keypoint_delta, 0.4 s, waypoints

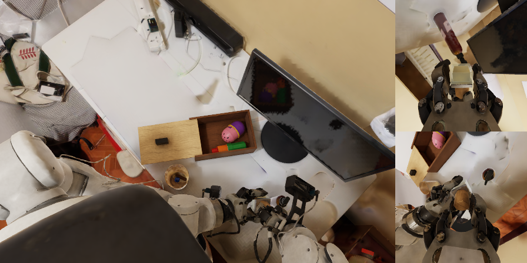R 181 847 24, -15 88 45, 83 36 -42, 38. L 181 892 46, 88 44 19, 4 -47 88, 47. Camera 1041, 0 96 27, 100 0 0

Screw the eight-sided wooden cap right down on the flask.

R500500500540510493453488507 L499503502498520464502480539
